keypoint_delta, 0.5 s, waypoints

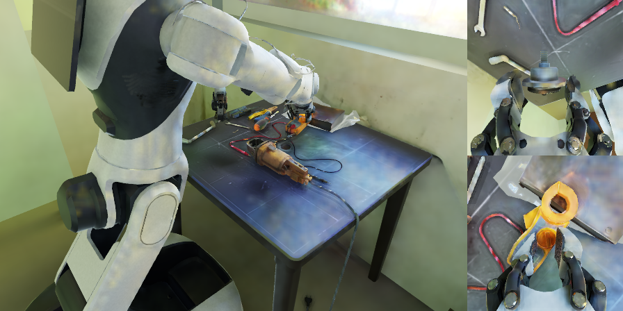R 279 594 1195, 19 79 59, 98 -12 -15, 26. L -51 534 1107, 0 100 0, 11 0 -99, 59. Camera 649, 0 55 84, 100 0 0

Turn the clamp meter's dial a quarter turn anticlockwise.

R511505491487490509476488525 L500500500495500540505500460
